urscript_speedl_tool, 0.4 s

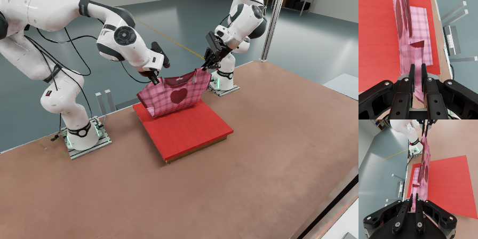R -118 509 886, 17 79 59, 52 43 -73, 12. L 131 509 1012, -56 81 18, -31 -41 86, 12. Camera 878, 0 65 76, 100 0 0

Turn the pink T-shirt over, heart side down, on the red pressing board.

speedl(in_tool([-0.033, 0.133, 0.042, 0.18, 0.00, 0.09]), a=5) # right
rq_move(255) # right
speedl(in_tool([-0.035, -0.133, 0.040, -0.18, 0.01, -0.08]), a=5) # left
rq_move(255) # left
